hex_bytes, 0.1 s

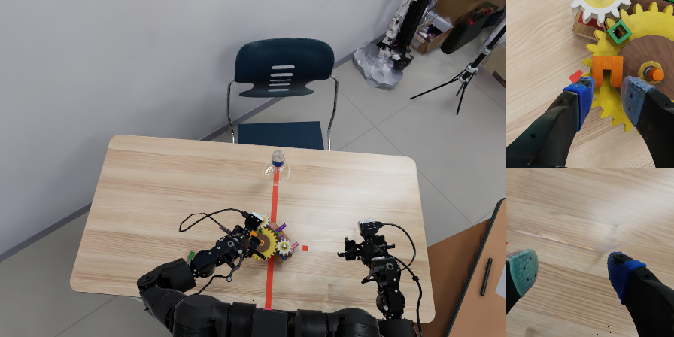R 329 1099 300, -10 77 63, 99 0 16, 50. L 5 1143 312, 29 87 40, 82 -1 -58, 21. Camera 1249, 1 90 44, 100 -1 0

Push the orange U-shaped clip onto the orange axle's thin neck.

80080080080080080076A7FF8107F8800800800FFF
